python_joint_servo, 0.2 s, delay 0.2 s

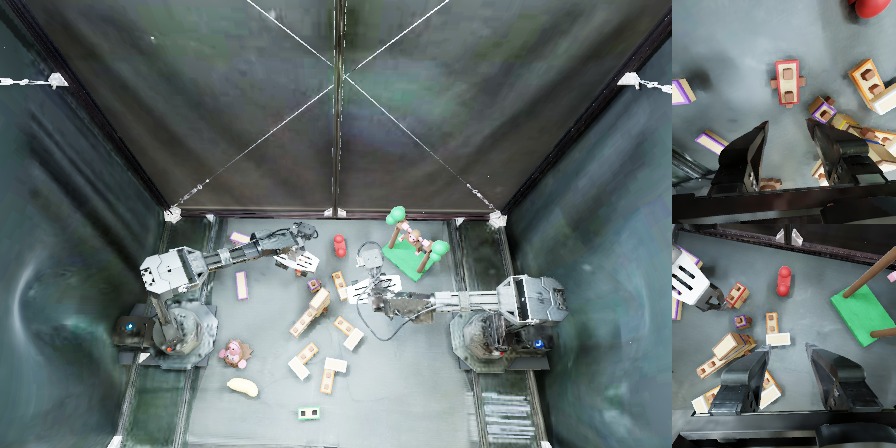R joints -4 -2 21 -38 59 89, 131 -85 166, 54 22 -81, 28 -96 -7, 45. L joints 30 14 11 0 64 -40, 194 127 72, 0 0 -100, -37 -93 0, 51. Camera -223 8 1241, 45 -1 -89, 1 -100 2
right.servo_j([-0.062, -0.026, 0.362, -0.666, 1.034, 1.554])
right.gripper.move(0.045)
left.servo_j([0.527, 0.248, 0.196, 0.005, 1.124, -0.693])
left.gripper.move(0.051)

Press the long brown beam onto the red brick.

right.servo_j([-0.039, -0.067, 0.464, -0.753, 0.963, 1.497])
right.gripper.move(0.046)
left.servo_j([0.308, -0.007, 0.374, 0.001, 1.194, -0.766])
left.gripper.move(0.052)
